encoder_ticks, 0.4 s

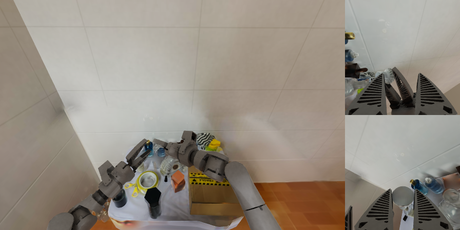R joints -53 -6 -14 -114 63 -46 -18, 568 91 223, 68 63 -38, 22 -66 -72, 57. L joints 66 4 -22 -89 -72 54 -44, 513 150 253, 78 -58 23, -24 7 97, 84. Base. Camera 44 26 743, 84 0 -55, 0 -100 0
1440,1980,1887,754,2763,1523,1848,57,2796,2092,1799,1031,1233,2657,1545,84,0,0,2048

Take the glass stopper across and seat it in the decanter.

1536,1766,1736,683,2565,1506,1839,52,2796,2092,1799,1031,1233,2657,1545,85,0,0,2048
